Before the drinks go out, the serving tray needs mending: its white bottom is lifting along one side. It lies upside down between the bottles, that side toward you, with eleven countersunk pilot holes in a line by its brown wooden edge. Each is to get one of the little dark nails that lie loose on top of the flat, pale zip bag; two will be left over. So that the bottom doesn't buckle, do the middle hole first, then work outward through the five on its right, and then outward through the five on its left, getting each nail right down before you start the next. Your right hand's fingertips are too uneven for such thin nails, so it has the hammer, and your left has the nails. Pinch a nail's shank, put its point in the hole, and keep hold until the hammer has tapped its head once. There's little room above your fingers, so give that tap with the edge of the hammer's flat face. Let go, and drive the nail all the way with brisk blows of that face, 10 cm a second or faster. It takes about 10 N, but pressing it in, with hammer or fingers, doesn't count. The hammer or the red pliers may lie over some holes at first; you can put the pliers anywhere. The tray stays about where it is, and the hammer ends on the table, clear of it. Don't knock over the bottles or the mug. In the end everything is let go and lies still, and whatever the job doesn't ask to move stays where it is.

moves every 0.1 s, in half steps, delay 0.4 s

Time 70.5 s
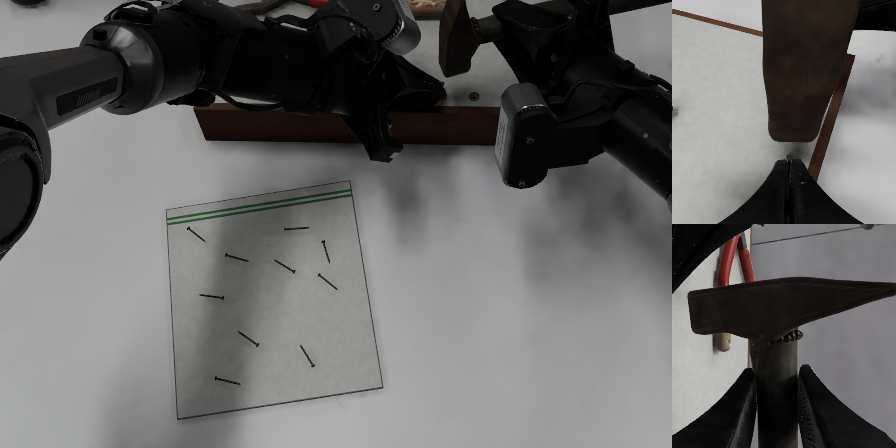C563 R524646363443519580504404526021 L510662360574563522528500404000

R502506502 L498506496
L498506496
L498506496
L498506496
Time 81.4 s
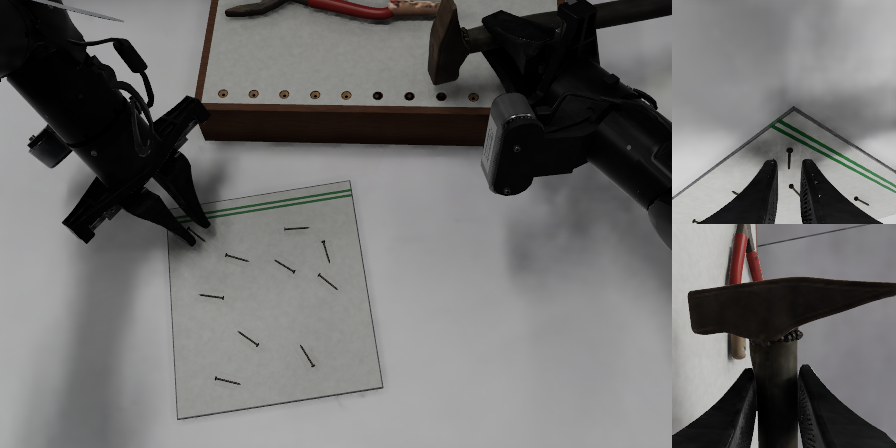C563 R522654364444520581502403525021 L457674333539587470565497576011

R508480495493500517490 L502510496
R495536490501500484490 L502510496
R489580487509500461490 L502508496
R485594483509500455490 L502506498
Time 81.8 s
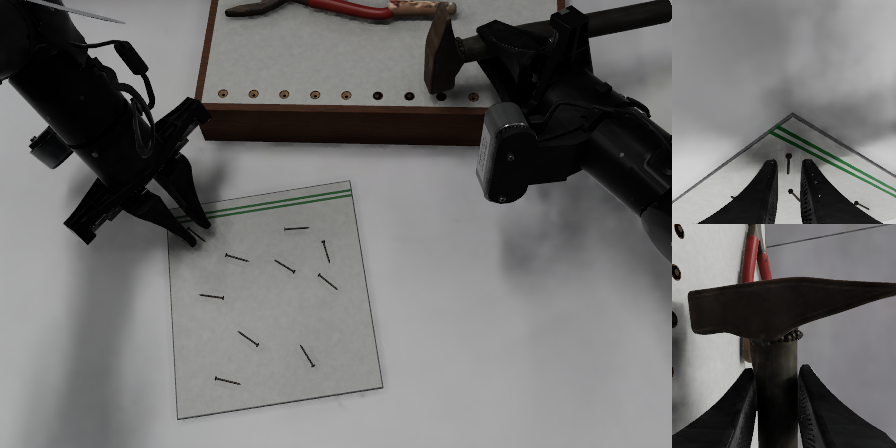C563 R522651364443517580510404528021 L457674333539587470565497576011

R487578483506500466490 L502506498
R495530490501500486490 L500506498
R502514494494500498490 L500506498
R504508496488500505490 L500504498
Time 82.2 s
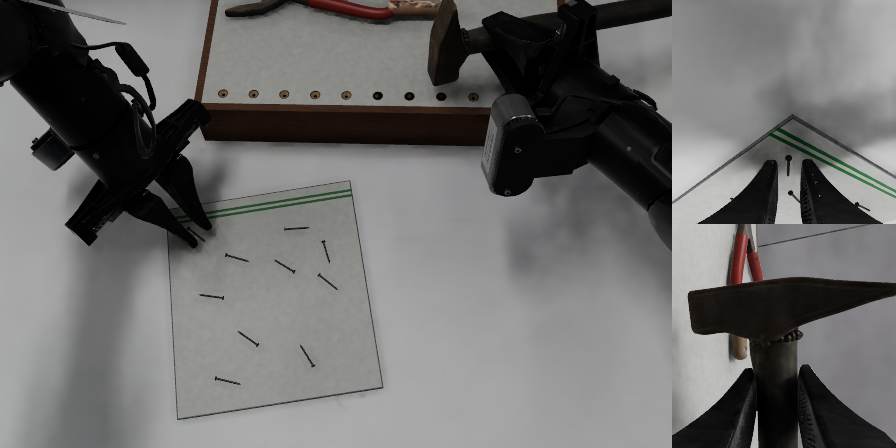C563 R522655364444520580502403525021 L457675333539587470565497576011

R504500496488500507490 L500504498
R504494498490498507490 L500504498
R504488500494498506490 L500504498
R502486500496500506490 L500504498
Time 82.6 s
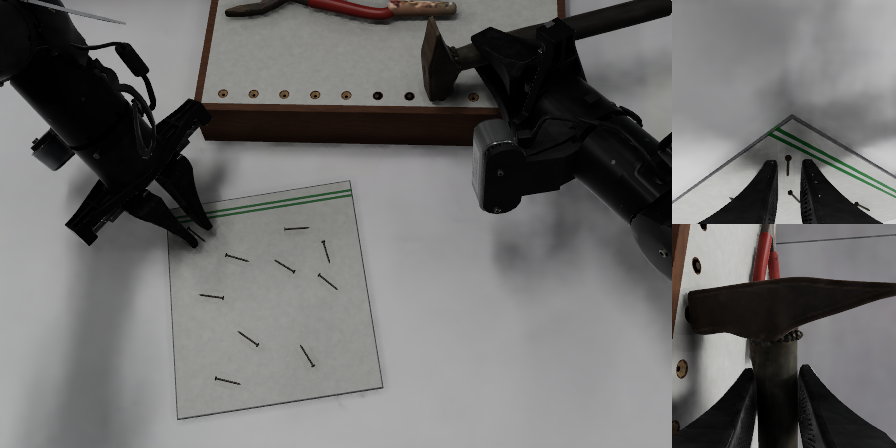C563 R521655364445519581500403523021 L457675333539587470565497576011

R502484500498500506490 L500506498
R500482502498500506490 L500504498
R500484502498500506490 L500504498
R500490502 L500504498
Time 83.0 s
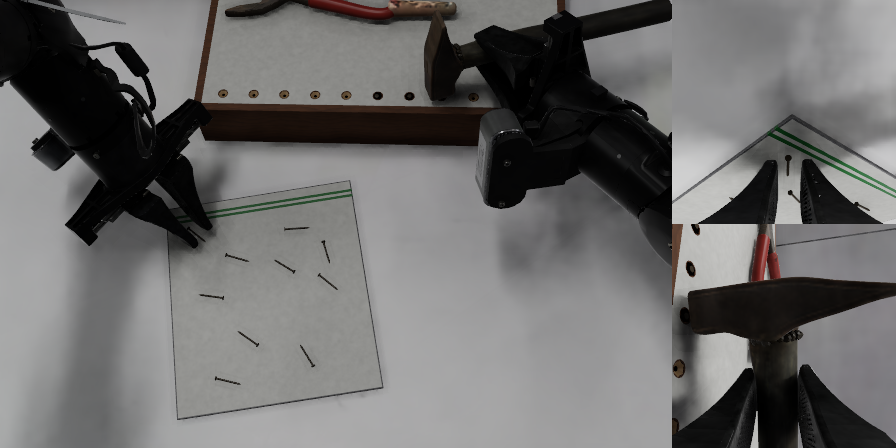C563 R522653364444520580504404527021 L457675333539587470565497576011

R500496500 L500504498
L500504498
L500504498
L500504498
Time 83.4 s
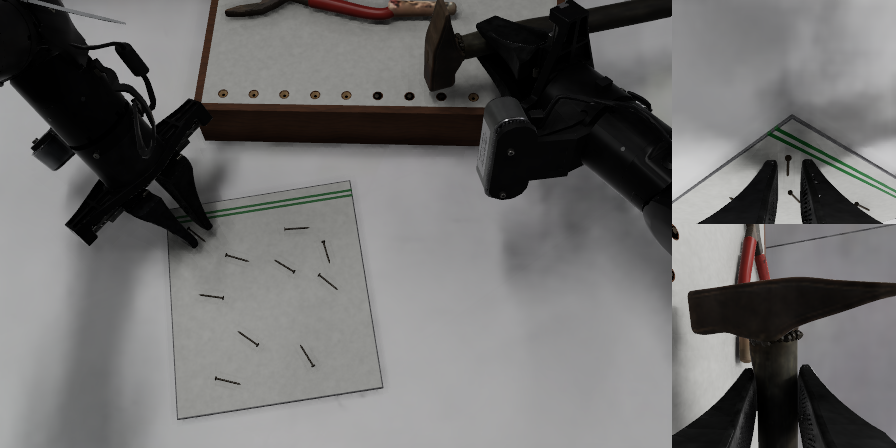C563 R522651364443519580507404528021 L457675333539587470565497576011

L500504498
L500504498
L500504498
L500504498500500500488
L500504498500500500488
L500504500
L500506500
L500504500
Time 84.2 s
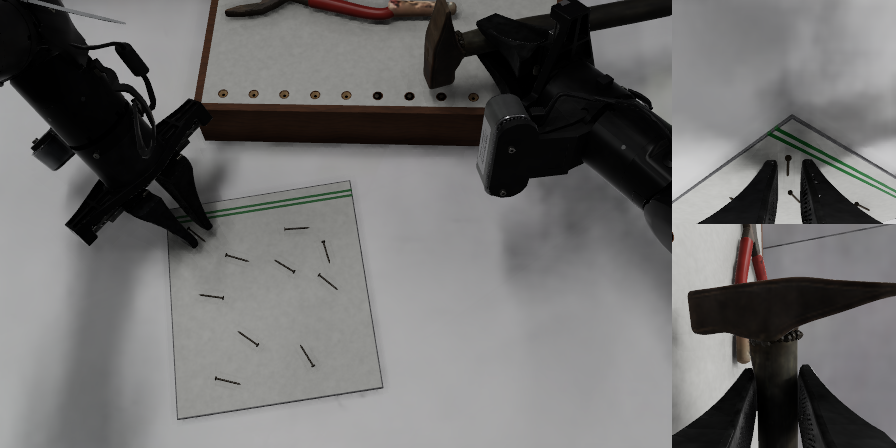C563 R522651364443519580507404528021 L457675333539587469565497576002

hold
L500504498
hold
L500486498
L500468498
L500470498
L500472500
L500472498
L500474498
L500474498
L500474498
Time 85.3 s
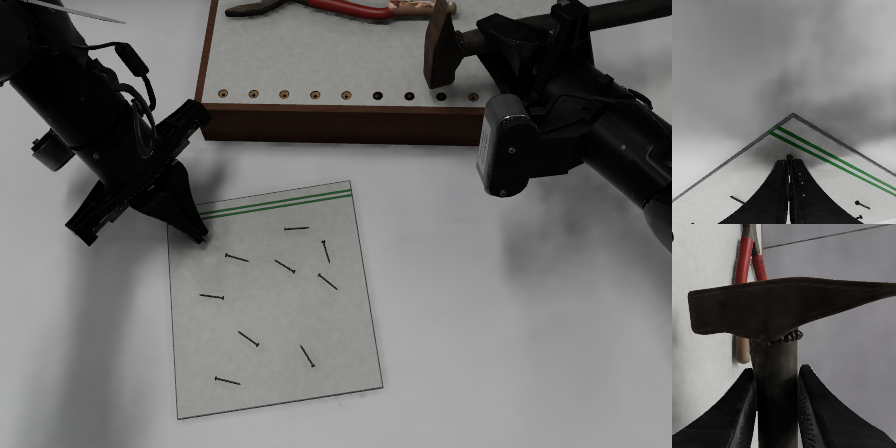C563 R522651364443519580507404528021 L457675333540587469565497576000

L500480498
L500488500
L500494500
L500498502
hold
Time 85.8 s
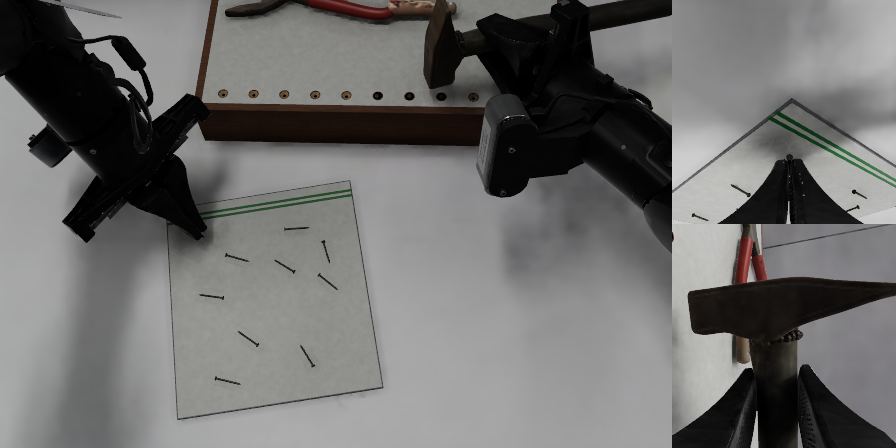C563 R522651364443519580507404528021 L458672333540586470565497576000

hold
hold
R528488502502500498490 L508480505510506503500
R554476502 L517462507518512505500
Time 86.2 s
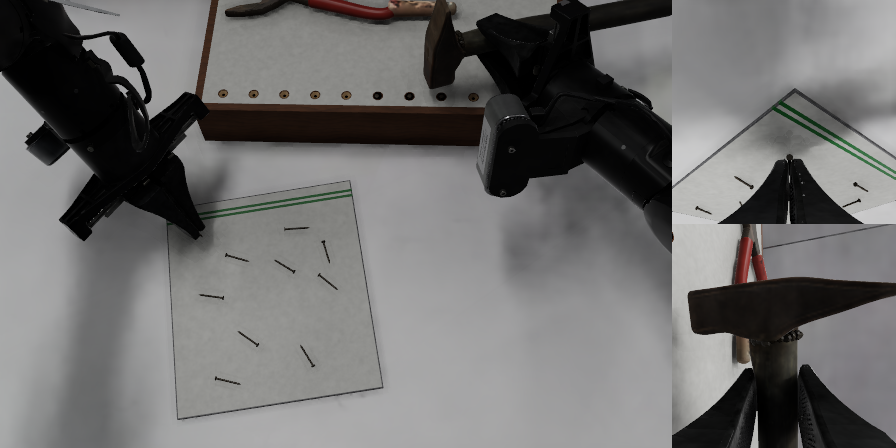C563 R522651364443519580507404528021 L457671333540587469565497576000

R577484505502500494490 L521464509527518512500
R587496506500502494490 L519476507531522518500
R556508502 L517488507534524522500
R526510496 L515494507536526521500
R504506496 L517494511535526520500
R496502494 L517494513537528517500
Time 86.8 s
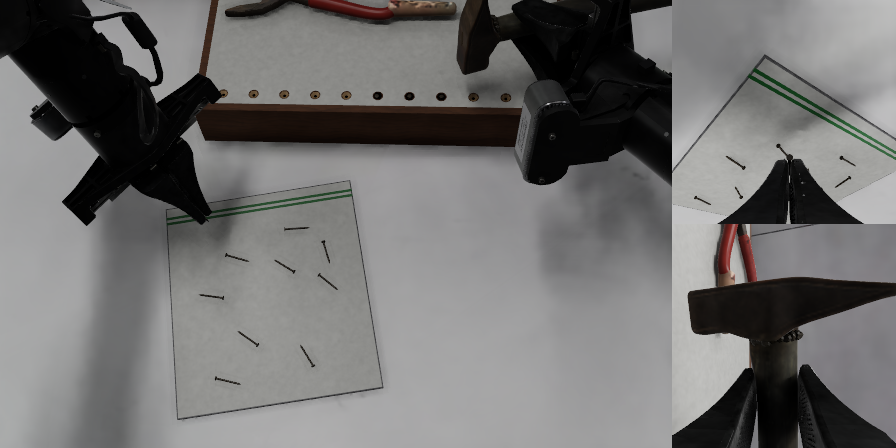C563 R530647365443518580506404526021 L460665334534591475571492570000

R496502496 L519494515537528515500
L521494515537528515500
L523494516537530515500
L523492518537530513500
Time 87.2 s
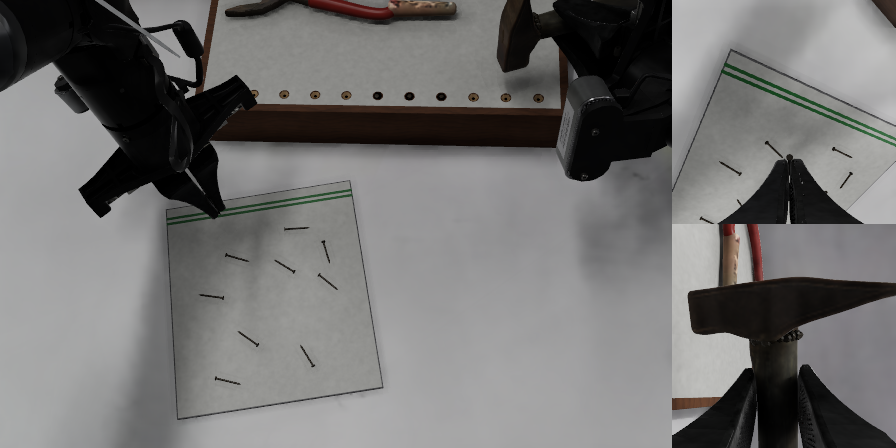C563 R536648365444520581504404527021 L464663334519598490584489553000

L526492520539530511500
L526492520539532509500
L530490522539532507500
L532490522537534507500
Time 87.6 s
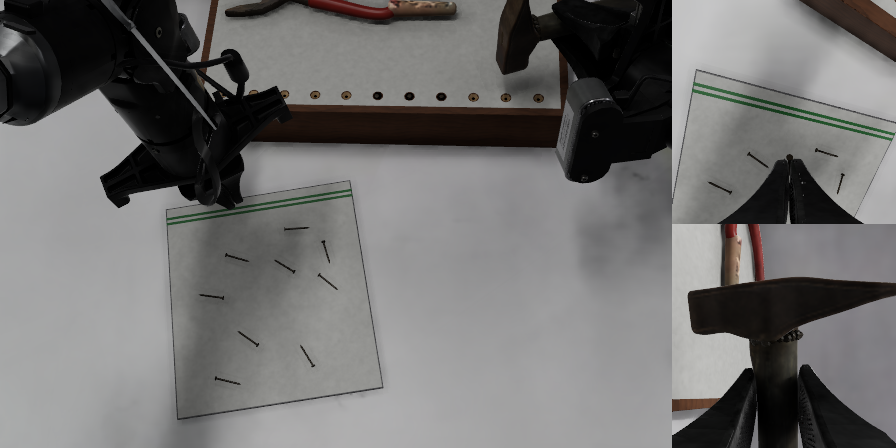C563 R536648365444520581504404527021 L468661336510599507593488535000

L534490524536534505500
L536490523536536503500
L538490523536536501500
L540488523536538499500
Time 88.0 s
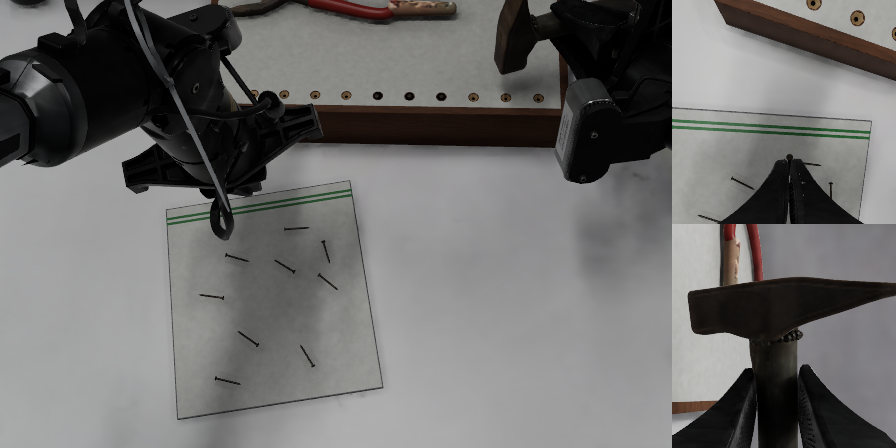C563 R536648365444520580504404527021 L472659339508597525598488515000

L542488525536538497500
L546488525534540498500
L548488525534540496500
L552488524532542494500
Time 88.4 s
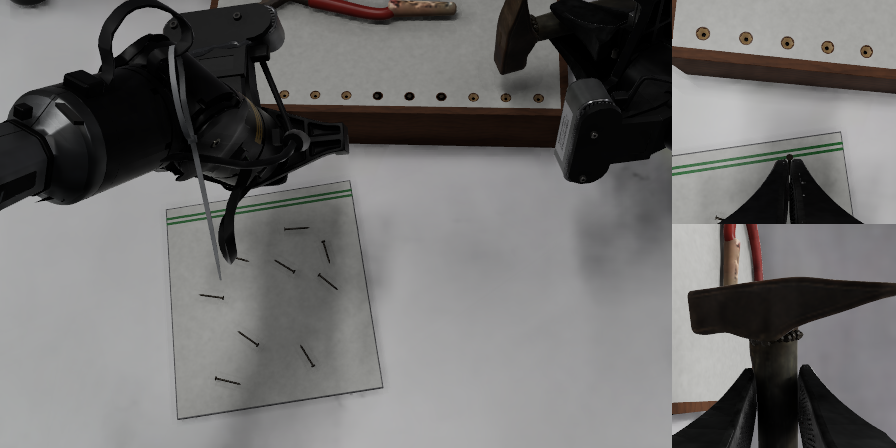C563 R536648365444520580504404527021 L478658342511591541599491493000

L554492522529542492500
L554494522527544490500
L554502522523544490500
L552506522521544490500
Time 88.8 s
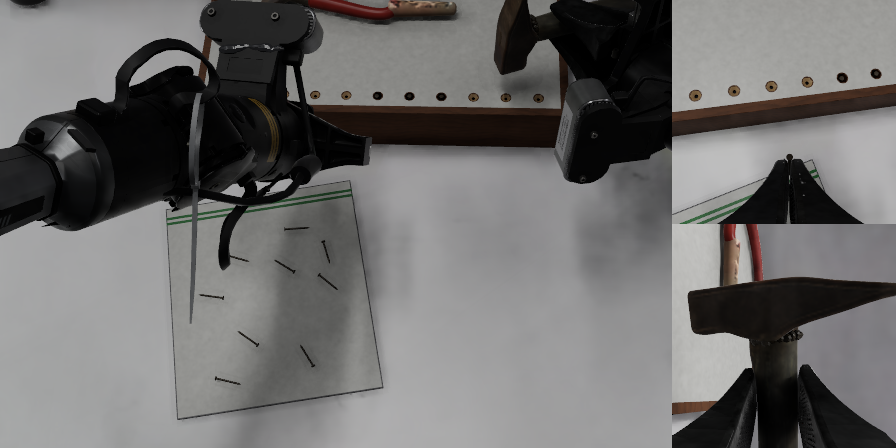C563 R536648365444520580504404527021 L484655347522582553595494470000

L550506522519544489500
L552502524519548489500
L554498526519548487500
L556500524515548485500
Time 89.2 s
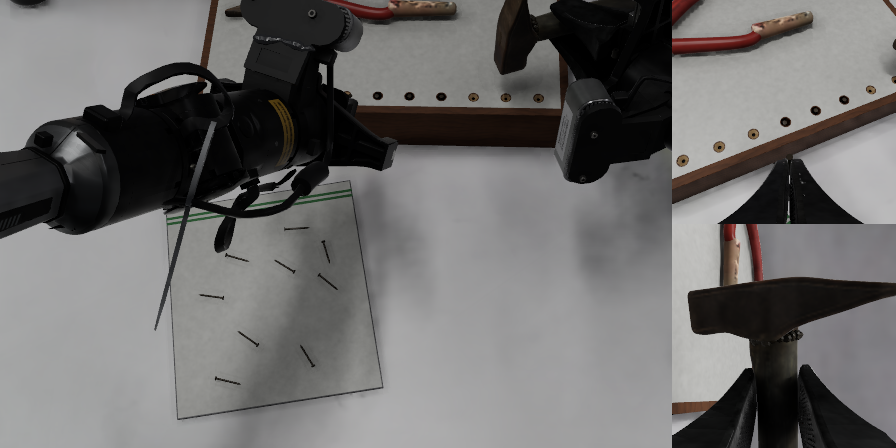C563 R536648365444520580504404527021 L493653350539572557585495448000

L554504522513548485500
L550506520511548485500
L545508517511548487500
L543510515509548487500
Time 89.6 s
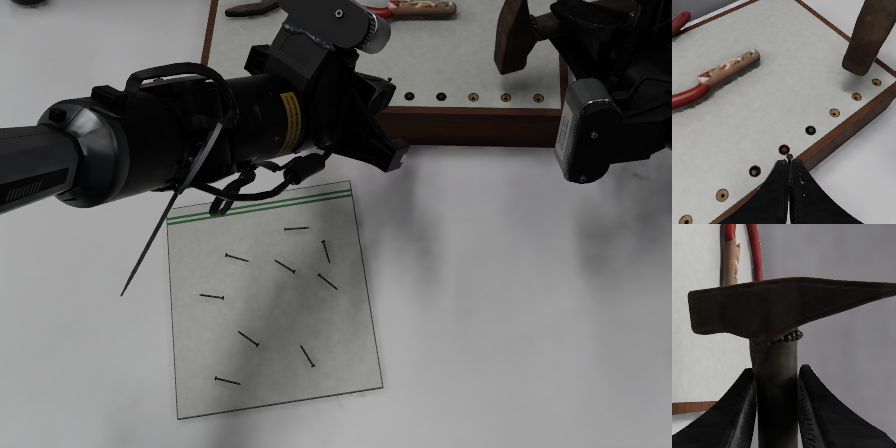C563 R536648365444520580504404527021 L501653355557563553569499427000

L539516511507544489500
L533520508503538492500
L526522504502530494500
L516516501498520494500
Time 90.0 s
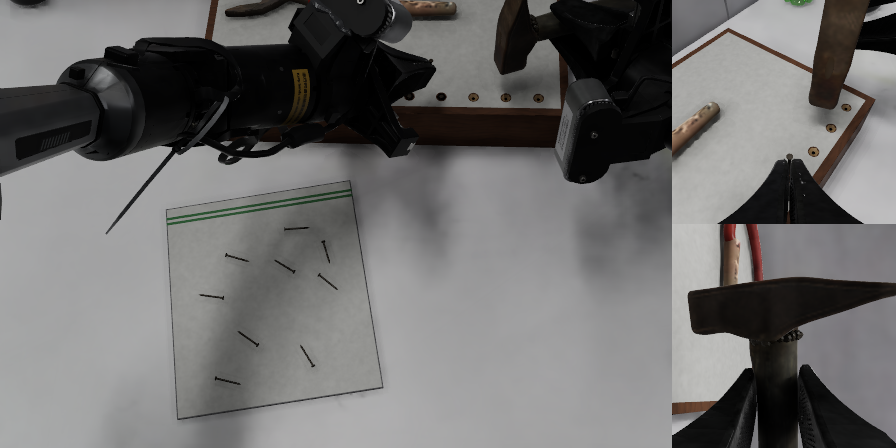C563 R536648365444520580504404527021 L508653359571556542550501413000

L512516493496512496500
L507516489494508496500
L507518487494508498500
L507516489494506496500
